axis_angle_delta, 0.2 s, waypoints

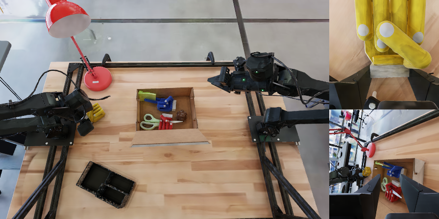R 124 -188 232, 38 75 -54, 13 -63 -77, 29. L 62 355 14, 13 -19 -97, -82 -57 0, 48. Camera -253 8 834, 40 -2 -92, -2 -100 1

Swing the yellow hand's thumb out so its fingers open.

right gripper: 2.9
left position: 0.2 -0.3 0.7; rotation: 0.86 0.50 0.10 0.2; gripper: 0.5
